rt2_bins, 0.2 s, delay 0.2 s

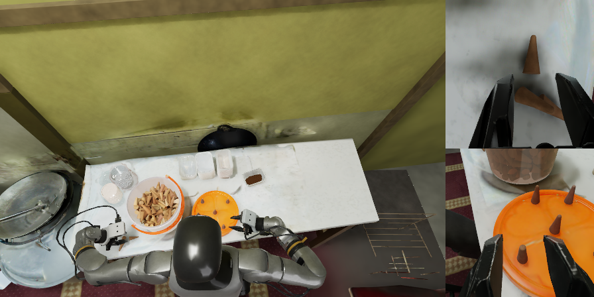R 168 -88 128, 18 87 -45, 98 -21 -2, 31. L 138 350 48, 15 -46 -87, -96 -29 -1, 30. Camera -88 -49 1114, 52 -1 -86, -1 -100 0

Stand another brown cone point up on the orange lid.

0 128 128 128 128 128 128 160 128 128 129 128 128 128 158
